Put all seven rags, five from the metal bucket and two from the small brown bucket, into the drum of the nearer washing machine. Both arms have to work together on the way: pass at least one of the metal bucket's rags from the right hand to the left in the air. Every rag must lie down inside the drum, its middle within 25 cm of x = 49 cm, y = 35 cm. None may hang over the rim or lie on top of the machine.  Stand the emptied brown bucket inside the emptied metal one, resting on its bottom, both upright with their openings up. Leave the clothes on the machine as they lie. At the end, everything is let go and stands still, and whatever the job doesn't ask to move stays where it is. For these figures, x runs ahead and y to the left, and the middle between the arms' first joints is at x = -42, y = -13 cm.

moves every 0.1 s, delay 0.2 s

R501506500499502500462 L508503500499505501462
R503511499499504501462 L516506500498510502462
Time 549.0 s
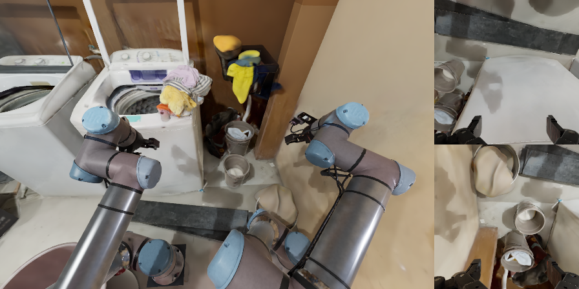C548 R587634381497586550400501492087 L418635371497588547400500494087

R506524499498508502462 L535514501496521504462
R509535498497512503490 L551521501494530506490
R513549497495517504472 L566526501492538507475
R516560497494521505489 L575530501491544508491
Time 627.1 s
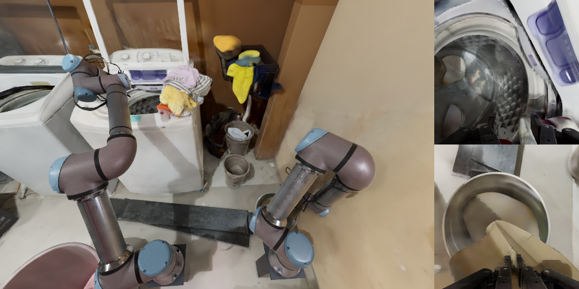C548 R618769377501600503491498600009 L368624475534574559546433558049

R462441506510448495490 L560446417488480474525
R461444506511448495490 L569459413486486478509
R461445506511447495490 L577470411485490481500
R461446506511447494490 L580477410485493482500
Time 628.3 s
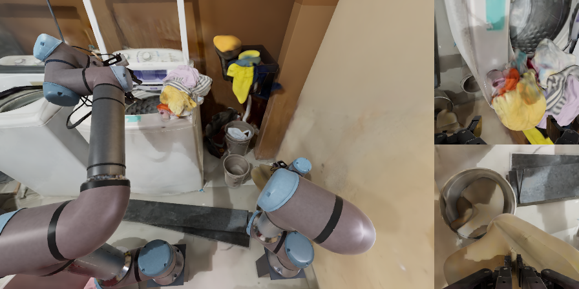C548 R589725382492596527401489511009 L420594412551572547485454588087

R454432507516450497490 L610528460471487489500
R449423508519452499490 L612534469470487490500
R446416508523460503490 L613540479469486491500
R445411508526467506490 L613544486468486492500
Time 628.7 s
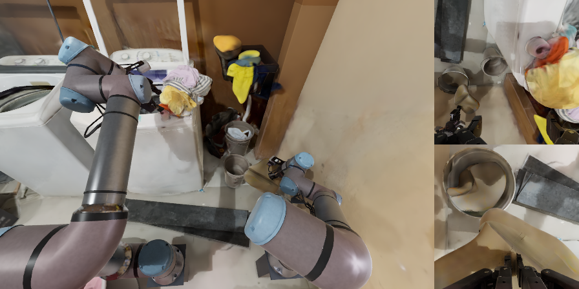C548 R580713384484594531404493472009 L442598401555575537474474593087

R445408507528476510490 L614547491468485492500
R446407507528484514490 L614549494467485493500
R447406507529490517490 L614551496467485493500
R448405507529494519490 L614551497467485493500
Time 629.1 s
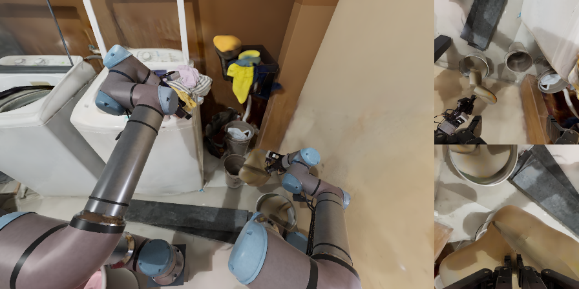C548 R566690386467583544418498443009 L473608396557579521461504592087

R449407507528497520490 L612550497468485493500
R451409506528499520490 L611549497468486493500
R458422505524499518490 L595542497473488494500
R466435504520500515490 L579536498477490495500
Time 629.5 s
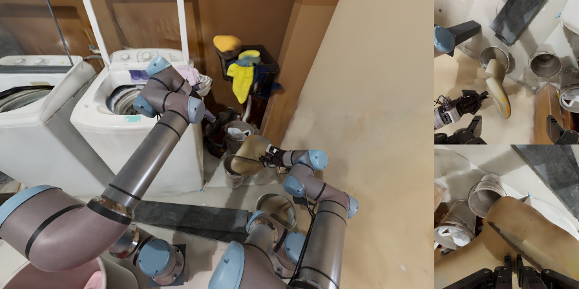C548 R553668388453565560421500439009 L500620396560580507451530582087

R477456502513500510490 L554526498484493497500
R486473501508500506490 L534517499490496498500
R492485500504500503490 L519511499494498499500
R496492500 L510507500497499500500
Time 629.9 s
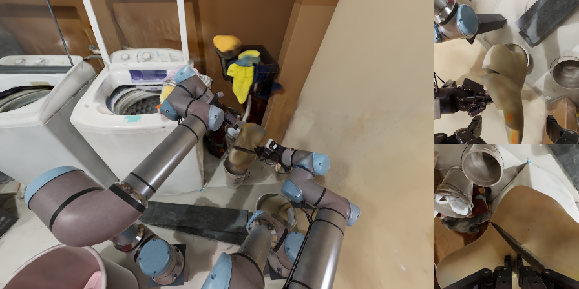C548 R546654389447550568421500439009 L516626395562578498447544572087

R498496500 L505505500
R499498500 L503504501
L501504501
L500503501
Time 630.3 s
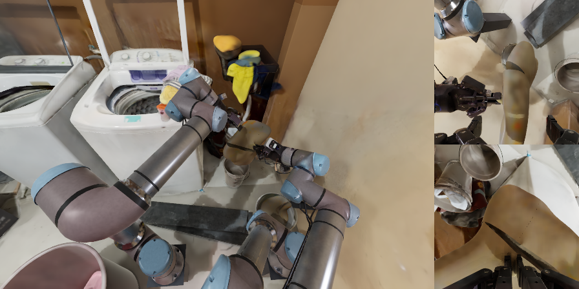C548 R545652389446547570421500439009 L519628394563578497446547570087

hold
hold
hold
hold
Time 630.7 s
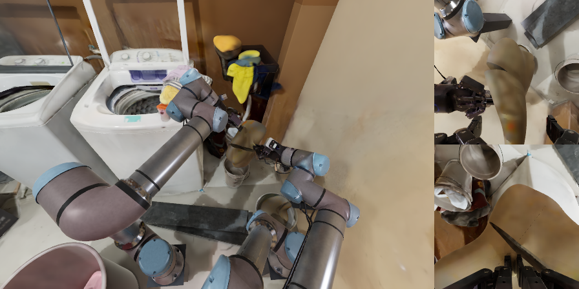C548 R544651389446547570421500439009 L520629395563578496446547570087

hold
hold
hold
hold
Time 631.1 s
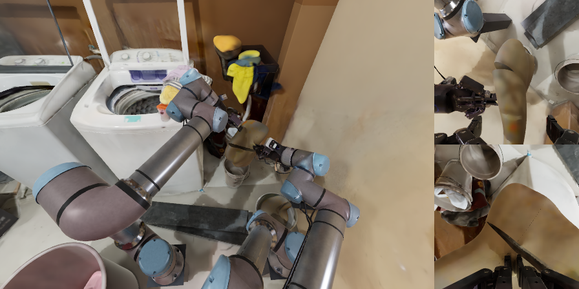C548 R544651389446547570421500439009 L519629395563578496446547570087

hold
hold
hold
hold
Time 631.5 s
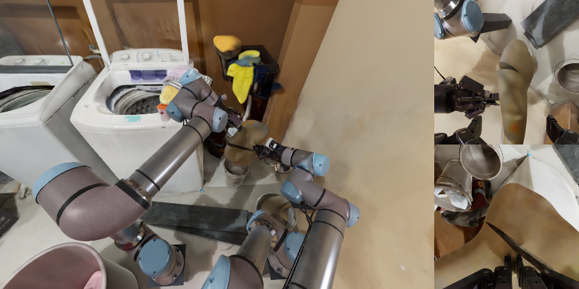C548 R544651389446547570421501438009 L519629395563578496446547570087

hold
hold
hold
hold
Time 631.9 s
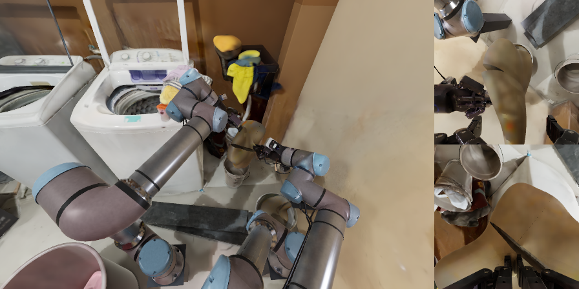C548 R544651389446547570421500439009 L519629395563578496446547570087

hold
hold
hold
hold
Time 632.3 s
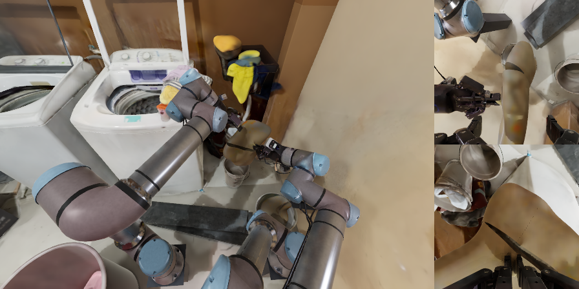C548 R545651389446547570421500439009 L519629395563578496446547570087

hold
hold
hold
hold
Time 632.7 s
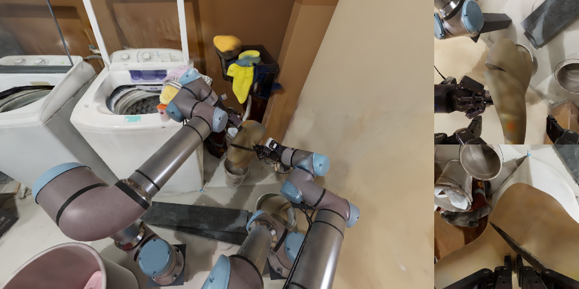C548 R545651389446547570421500439009 L519629395563578496446547570087

hold
hold
hold
hold
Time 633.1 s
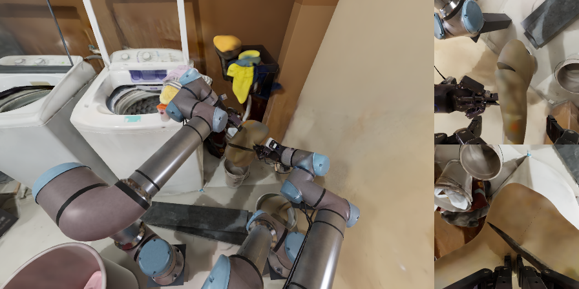C548 R545651389446547570421500439009 L519629395563578496446547570087

hold
hold
L506507500
L512514499
